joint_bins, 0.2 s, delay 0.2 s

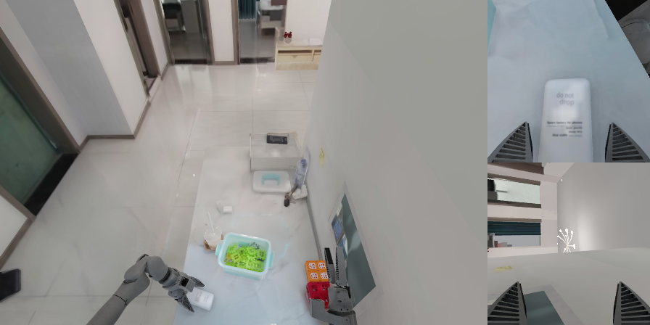R joints -133 4 7 -165 -84 5 -33, 320 -255 467, 91 -2 41, -41 1 91, 119. L joints 66 82 3 -111 -11 -4 -74, 315 277 28, -10 -41 -91, -94 33 -4, 102. Camera -51 38 1292, 70 0 -72, -3 -100 -2

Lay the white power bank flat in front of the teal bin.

128 128 128 128 128 128 128 253 129 129 127 127 128 128 128 189
